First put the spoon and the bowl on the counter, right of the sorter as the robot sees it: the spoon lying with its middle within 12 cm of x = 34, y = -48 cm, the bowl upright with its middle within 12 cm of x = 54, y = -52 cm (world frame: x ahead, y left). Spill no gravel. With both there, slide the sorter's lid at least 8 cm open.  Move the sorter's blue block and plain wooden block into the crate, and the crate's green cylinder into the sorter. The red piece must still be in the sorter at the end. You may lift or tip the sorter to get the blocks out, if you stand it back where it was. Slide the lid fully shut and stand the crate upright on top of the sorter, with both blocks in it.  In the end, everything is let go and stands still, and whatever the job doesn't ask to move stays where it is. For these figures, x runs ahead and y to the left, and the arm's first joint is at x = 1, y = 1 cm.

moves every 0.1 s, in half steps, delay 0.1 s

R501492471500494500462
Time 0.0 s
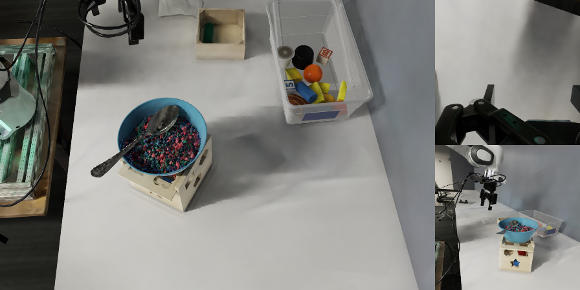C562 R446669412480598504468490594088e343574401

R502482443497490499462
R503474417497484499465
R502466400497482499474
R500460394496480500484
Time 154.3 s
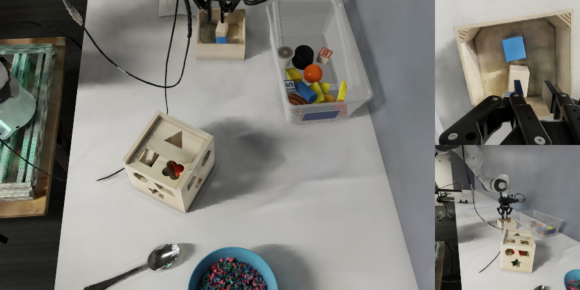C562 R494701452503600499401503515030e392584414

R446486485502484506500
R459488489502486506500
R467488494504488505500
R473488498504490505500
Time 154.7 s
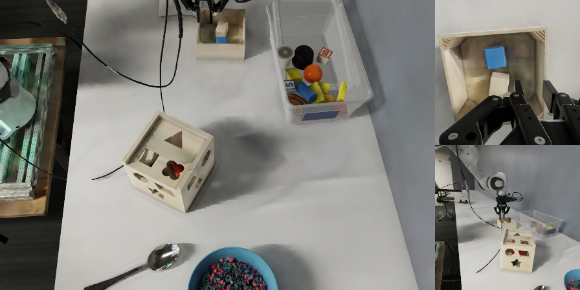C562 R488700449502600498401502510030e386581413

R476488499506490504500
R477488501506490504500
R477488501506490504500
R484490502506492504500
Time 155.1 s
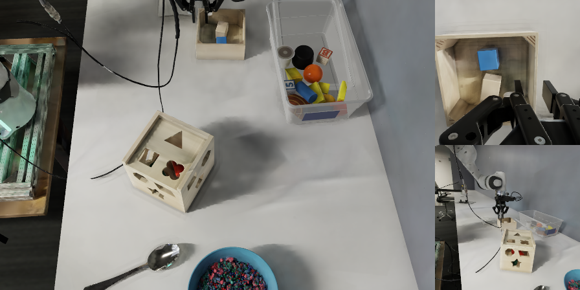C562 R485699448501600498400501506030e383580412

R489490505506494504500
R494492507505496502500
R496494506505496502500
R497496508506496504500
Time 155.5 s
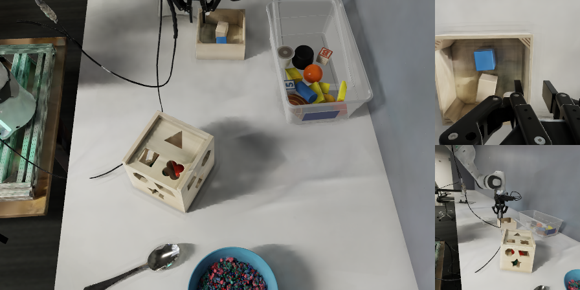C562 R484698448501600498400501505030e382579412

R499496507506498504500
R500496504
R500496504
R502496504
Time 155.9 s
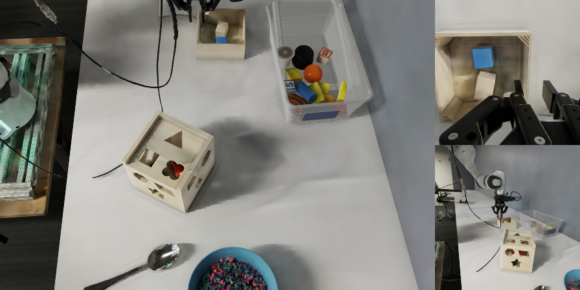C562 R483698448501600500400500504030e382579412

R499496503
R501498502
hold
hold
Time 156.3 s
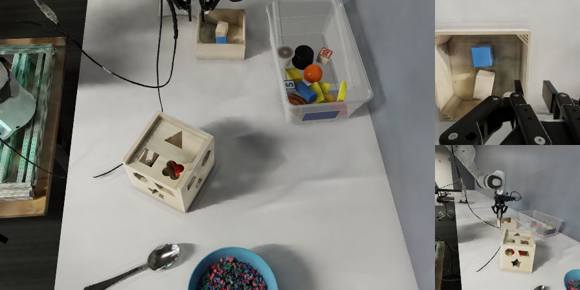C562 R483698448500600501400500504030e382579411

hold
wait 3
R503522501
R503538501
R503540501
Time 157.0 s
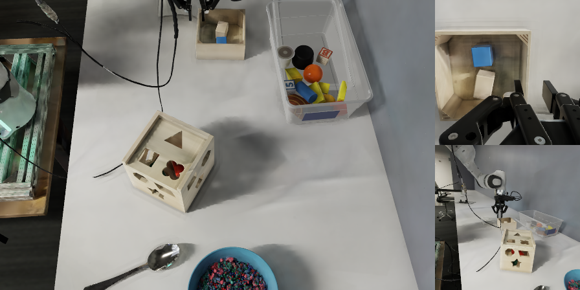C562 R483698448499600500400499504030e382579412

R504546500
R509546501
R509544501
R509542501
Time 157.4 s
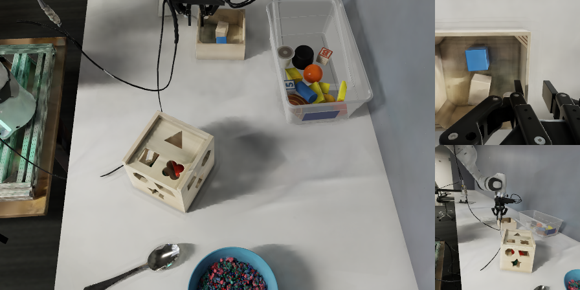C562 R482703449497600500400497504030e385580412

R508538499500498494500
R508534499500498494500
R507532497500498494500
R506530498498498494500
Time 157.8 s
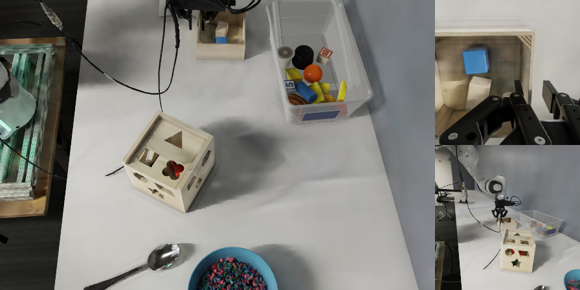C562 R483707449497600501400497504030e387581412

R505528496498498494500
R507524495497498493500
R507518495497498493500
R507514495497500493500
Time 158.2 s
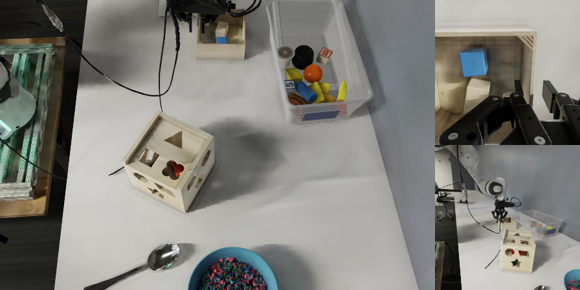C562 R482709449497600501400497504030e388582413

R507512495497500493500
R507512495497500493500
R507512495497500493500
R503510497
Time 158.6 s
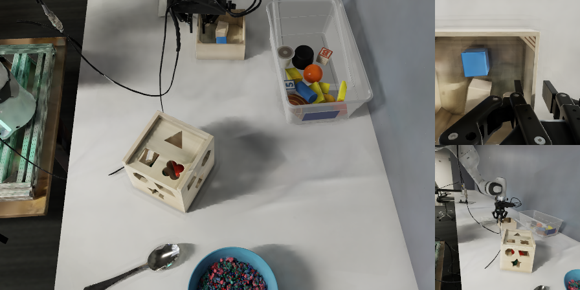C562 R483709449498600501400498503030e389582413

R501508497
hold
hold
hold
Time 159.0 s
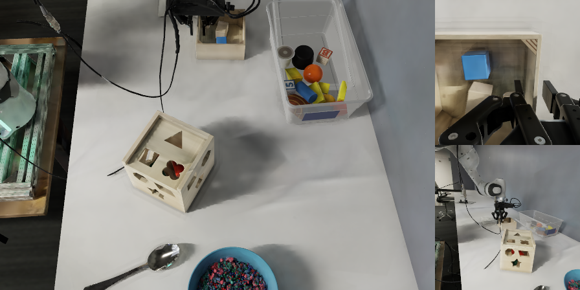C562 R483711448500600500400500504030e389582413

hold
hold
R501498502500500500471
R501498502501500502471
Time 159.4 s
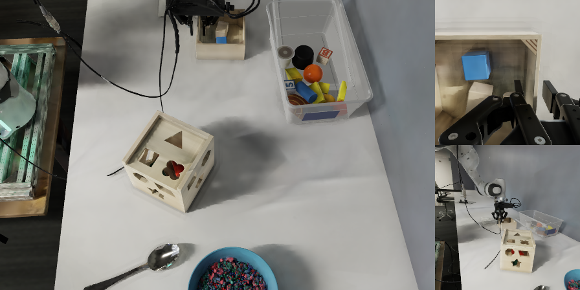C562 R483711448500600500400500504028e389582413

R501498502501500502473
R500498500501500502483
R501498502501500502492
R501498502501500502495
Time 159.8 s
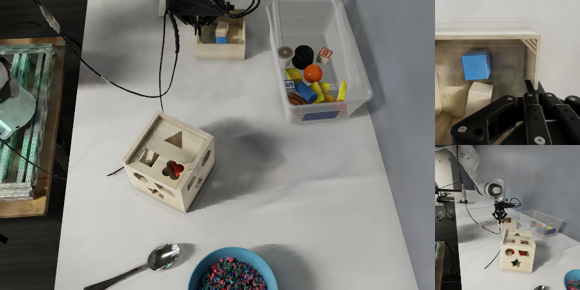C562 R483711448500600500400500504005e389582413

R501498502501500502495
R501498502501500502495
hold
hold
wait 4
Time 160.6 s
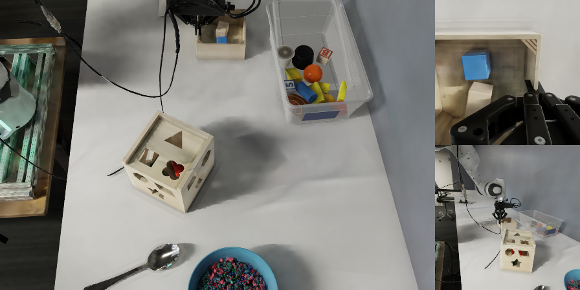C562 R483711448500600500400500504005e389582413

hold
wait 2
R497472493
R495442487
R488418455
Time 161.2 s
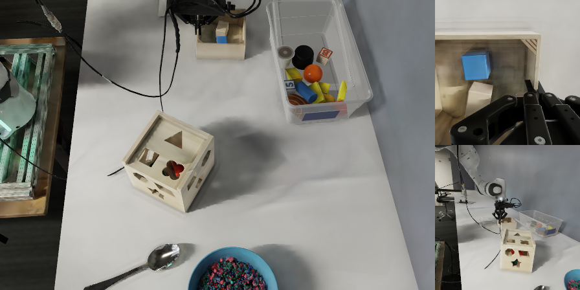C562 R483710449499600500400499504005e388582413

R479400422
R467396394
R458402377
R451418382
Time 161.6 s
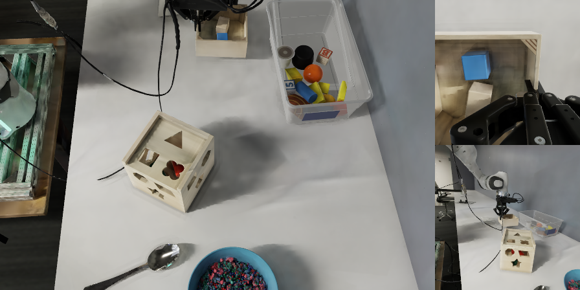C562 R483696437498600500400498504005e380578410

R448432394
R450444410
R452450416
R456452414
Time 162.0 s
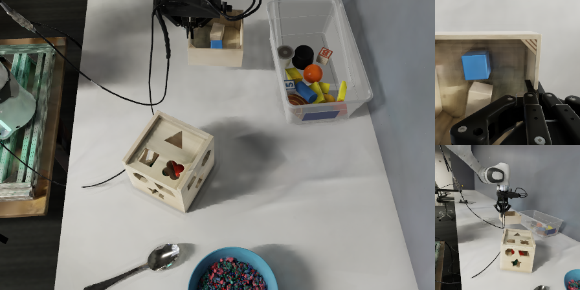C562 R479688424498600500400498504005e371575406

R458454413
R459454411
R458456409
R458458413
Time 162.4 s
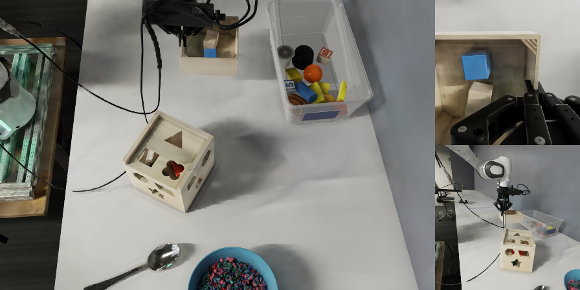C562 R475681411498600500400498504005e363574404

R459460411
R458462409
R459464411
R459466406
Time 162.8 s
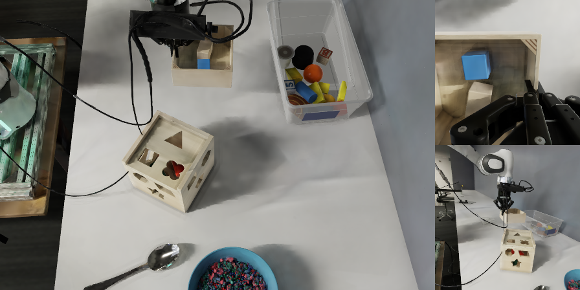C562 R472676400498600502400498504005e358573402

R459466405496498495495
R459468405496498495495
R458470403494498496495
R457474401494498496495
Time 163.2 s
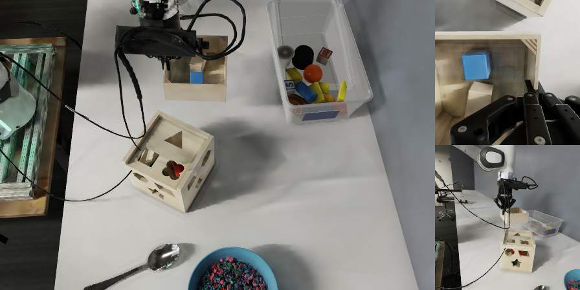C562 R468672387499600503400499504005e354573401

R460478404495498498495
R460482402495500498495
R459486400493500499495
R462486403493500499495
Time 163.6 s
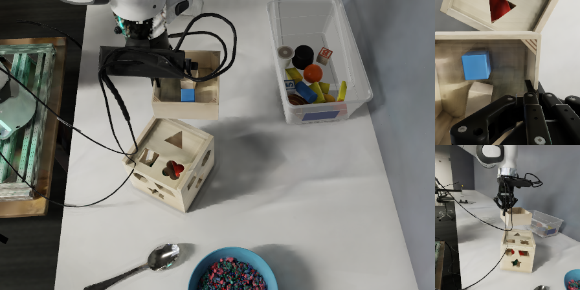C562 R464669374499600503400499504005e351573399

R463488400493498499495
R465490400495498498495
R466490402495498498495
R475490428493500499495
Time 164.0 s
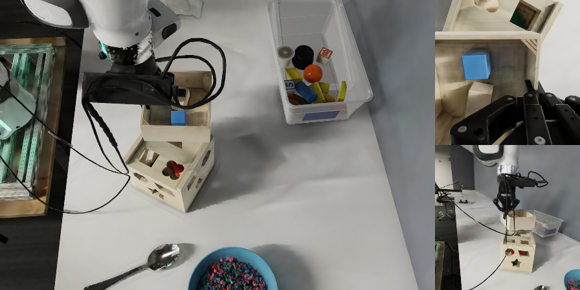C562 R459668359500600503400500504005e350573398

R479500439493500499495
R483508449494498500495
R486514450494498500495
R488518449494498500495
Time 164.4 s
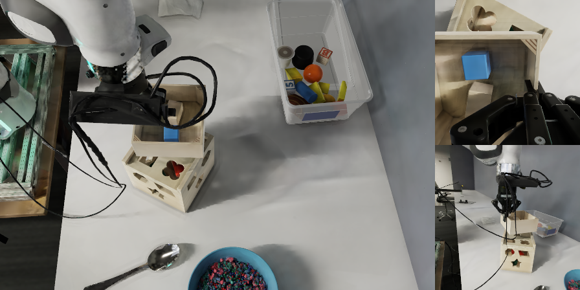C562 R457669353500600503400500504005e349573397

R490516454493500499495
R496518465493500499495
R501520471490500497495
R503522475490500497495
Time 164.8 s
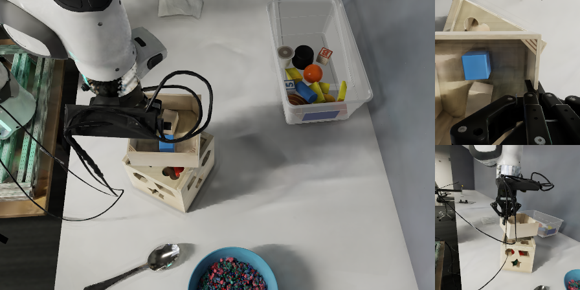C562 R455671349499600504400498504005e350573397

R504526477492498497495
R502526478492500497495
R500526478492500497495
R501520480492500497495
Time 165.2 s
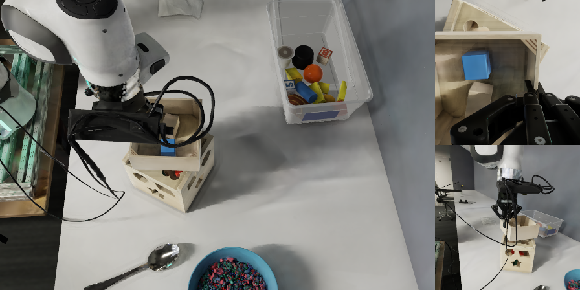C562 R455674348498600503400498504005e352573396

R499514481491500495495
R499508483491498495495
R499506483493498494495
R498506484494500496495
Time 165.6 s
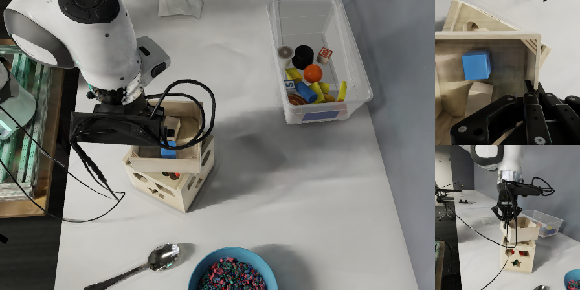C562 R455675348498600503400498504005e353573396

R498506484494500496495
R497506486494500496495
R496504491
R497500497497500499527
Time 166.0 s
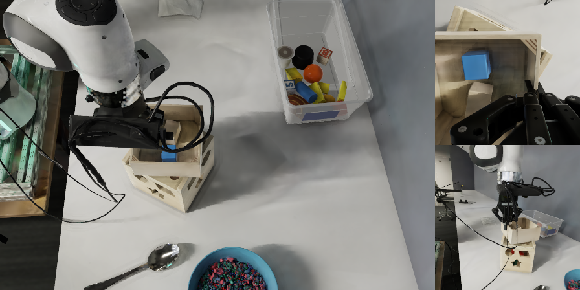C562 R456676345500600501400500504005e353573396

R496498502500500500527
R497496503500500500525
R496498506500500500517
R496500506500500500508
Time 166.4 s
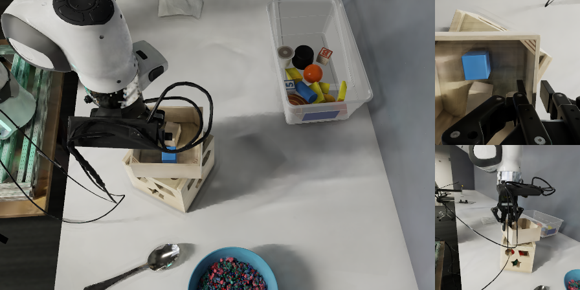C562 R455675345500600500400500504028e352573396

R498502505
hold
hold
hold
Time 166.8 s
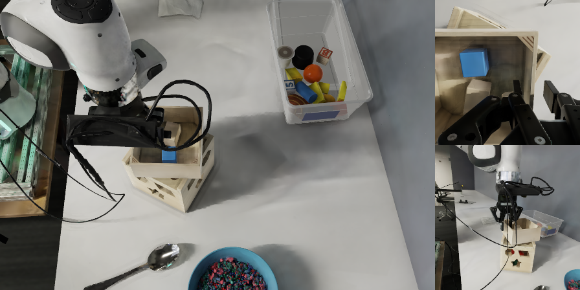C562 R455675346500600500400500503032e351573397

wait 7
R502472499
R502444499
R499400498501500502540
R496366500501500502540
R494366500502500504540
R493382503502500504540
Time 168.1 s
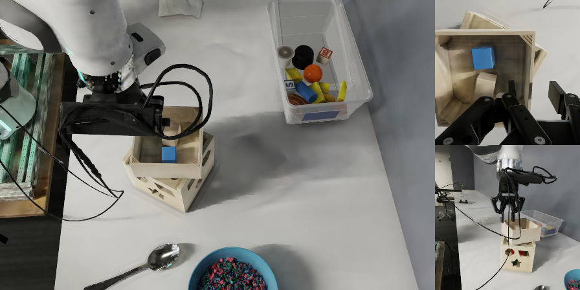C562 R456664345502600500400502503048e349573397

R493426503502500504535
R493464503502500506526
R493488505503500507517
R493496505501500508508
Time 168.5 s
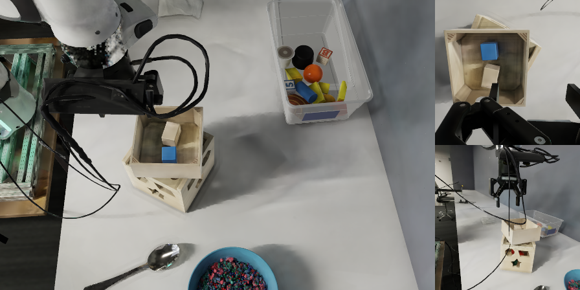C562 R456652345503600499400503503083e345573398

R495496504500500506500
R497496503502500506500
R499496503
hold
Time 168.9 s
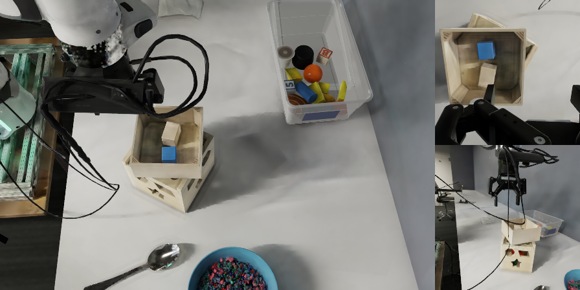C562 R455652346501600499400501503088e346573398

R504498500
R504502500
R504502500
R503502501
